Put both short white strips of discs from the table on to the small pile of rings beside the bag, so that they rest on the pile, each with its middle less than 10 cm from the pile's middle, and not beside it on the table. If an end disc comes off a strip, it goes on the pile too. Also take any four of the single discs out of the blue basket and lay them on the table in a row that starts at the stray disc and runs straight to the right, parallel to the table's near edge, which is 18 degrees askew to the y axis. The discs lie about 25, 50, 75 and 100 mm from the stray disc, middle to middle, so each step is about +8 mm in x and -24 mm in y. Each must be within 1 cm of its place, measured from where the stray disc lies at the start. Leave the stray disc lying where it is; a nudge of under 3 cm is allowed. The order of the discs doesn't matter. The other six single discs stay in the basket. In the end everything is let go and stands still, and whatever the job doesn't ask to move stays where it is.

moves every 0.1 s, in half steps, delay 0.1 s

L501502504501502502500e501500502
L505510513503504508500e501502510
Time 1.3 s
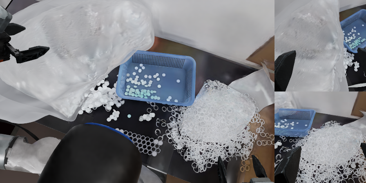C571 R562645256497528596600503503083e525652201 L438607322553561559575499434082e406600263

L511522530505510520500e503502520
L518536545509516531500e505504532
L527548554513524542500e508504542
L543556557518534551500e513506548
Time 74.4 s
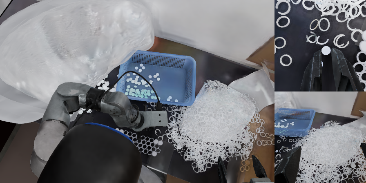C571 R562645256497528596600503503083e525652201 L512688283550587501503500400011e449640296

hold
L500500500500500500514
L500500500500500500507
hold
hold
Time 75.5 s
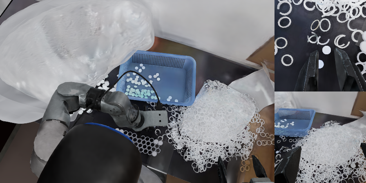C571 R562645256497528596600503503083e525652201 L512687284550587502503500400020e449639297

L483416495498522501540
L481424494498524501540
L485440488496520501528
L490466491496510501515
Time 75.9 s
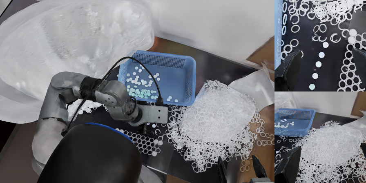C571 R562645256497528596600503503083e525652201 L510674284550587497492501400072e449631300

L494484496498504501505
L497496499
L499496503
L499496503
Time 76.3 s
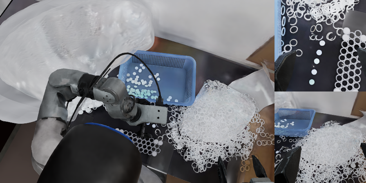C571 R562645256497528596600503503083e525652201 L509671283549587495489500401081e448628301

L499498503
hold
hold
hold
hold
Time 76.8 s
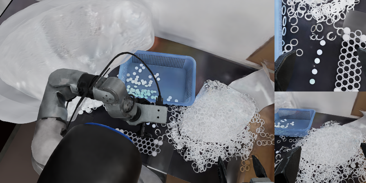C571 R562645256497528596600503503083e525652201 L509671283549587495489500401081e448628301

hold
hold
hold
hold
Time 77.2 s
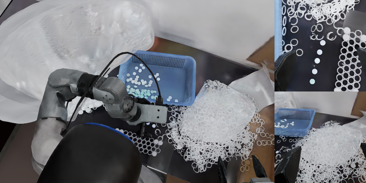C571 R562645256497528596600503503083e525652201 L509671283549587495489500401081e448628301

hold
hold
hold
hold
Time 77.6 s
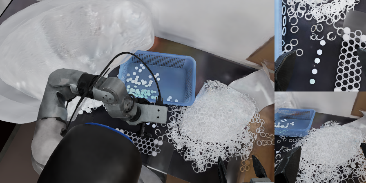C571 R562645256497528596600503503083e525652201 L509671283549587495489500401081e448628301

hold
hold
hold
hold
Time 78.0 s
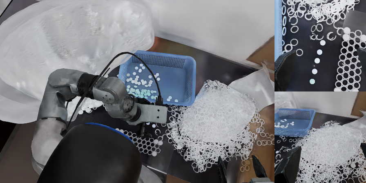C571 R562645256497528596600503503083e525652201 L509671283549587495489500401081e448628301

done
